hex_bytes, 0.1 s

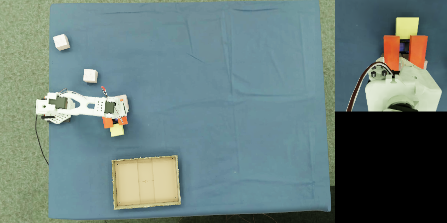R -133 1047 81, 1 100 0, -98 1 -20, 28. Camera 1113, 2 100 8, 100 -2 0

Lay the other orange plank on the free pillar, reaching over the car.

7FE81480C7C27ED7FDA2F
